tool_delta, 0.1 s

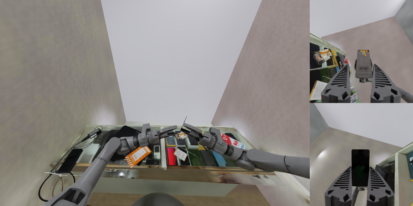R 195 442 436, -84 -15 51, 3 94 33, 64. L 129 459 426, 97 -11 24, -3 -94 -33, 91. Base. Camera 662, 0 50 87, 100 0 0

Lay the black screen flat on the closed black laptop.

R500500500500500500491 L498501505500500500502
